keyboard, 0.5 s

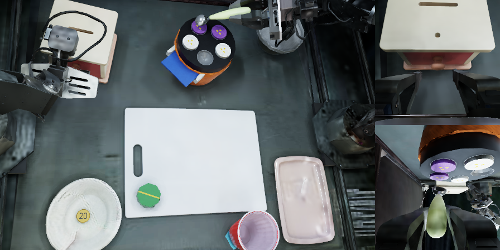R 268 659 518, -87 49 2, -3 0 -100, 23. L -98 771 367, 10 77 62, 99 -3 -12, 45. Camera 854, 22 92 32, 97 -23 0

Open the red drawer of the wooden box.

R> d1 f15 w1 q1 x13 L> f1
